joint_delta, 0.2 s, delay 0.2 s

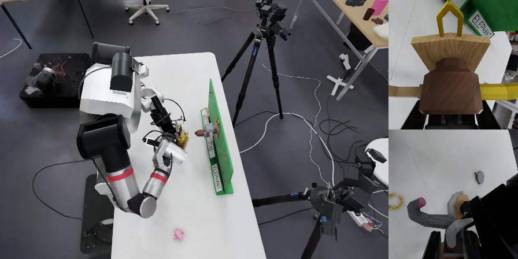R joints -24 -43 42 -125 117 -65 -19, 162 -5 188, -16 66 -74, 36 73 58, 25. L joints -7 39 -44 -126 17 44 9, 202 29 148, 35 -58 -73, 32 -66 68, 57. Camera 231 -695 1285, 7 57 -82, 99 -13 0

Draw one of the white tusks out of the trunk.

R499506505508506501499499 L500500500500500500500460
